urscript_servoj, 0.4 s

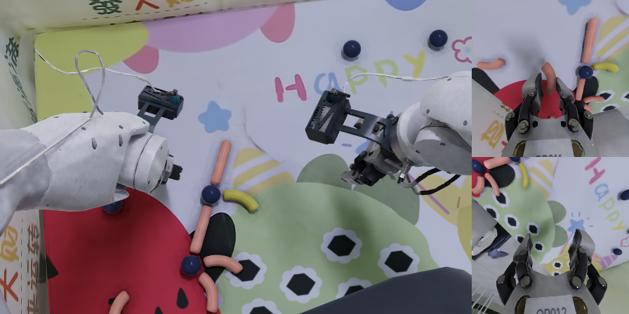R joints 61 -77 -85 -122 35 -16 12, 367 -175 193, 20 28 -94, 81 -58 0, 74. L joints -21 -78 63 -97 -54 13 -16, 435 133 72, 22 -11 -97, -44 -90 0, 24. Camera 116 50 1042, 31 -5 -95, -15 -99 0
servoj([1.0676, -1.3512, -1.4754, -2.1365, 0.6180, -0.2715, 0.2161]) # right
rq_move(105) # right
servoj([-0.3670, -1.3620, 1.0909, -1.6878, -0.9379, 0.2274, -0.2722]) # left
rq_move(207) # left

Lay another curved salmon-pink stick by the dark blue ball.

rq_move(103) # right
servoj([-0.4374, -1.3305, 1.1311, -1.9388, -0.8448, 0.2571, -0.1486]) # left
rq_move(241) # left
